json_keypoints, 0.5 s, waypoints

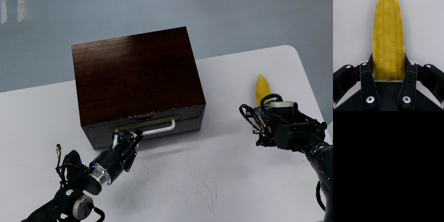R 515 -368 22, 42 -18 -89, -20 -97 11, 50. L 468 43 149, 63 -68 -37, 50 -1 87, 13. Camera 98 40 1155, 39 -8 -92, -20 -98 0
{"right": {"points": [464.8, -345.6, 128.8, 521.8, -333.3, 18.2, 508.0, -401.9, 25.8]}, "left": {"points": [391.7, 124.5, 193.3, 476.0, 42.9, 163.1, 459.5, 43.3, 134.2]}}

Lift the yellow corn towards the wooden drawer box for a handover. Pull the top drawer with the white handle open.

{"right": {"points": [462.4, -344.7, 136.8, 515.4, -351.7, 28.3, 509.5, -381.4, 31.6]}, "left": {"points": [387.0, 124.7, 192.1, 468.1, 43.2, 156.3, 458.2, 43.4, 139.0]}}
